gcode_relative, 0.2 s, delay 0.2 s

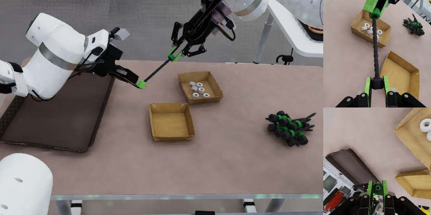R 603 56 148, -13 60 -79, -60 -68 -42, 21. L 515 169 97, 7 -80 -60, -78 -42 47, 25. Camera -256 197 709, 73 -10 -67, -7 -99 8

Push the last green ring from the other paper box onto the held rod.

T1 G91 G1 X-12.3 Y15.1 Z-7.6 A0.0 B0.0 C0.0 S0.0
T2 G91 G1 X0.0 Y-0.1 Z-0.1 A0.0 B0.0 C0.0 S0.1
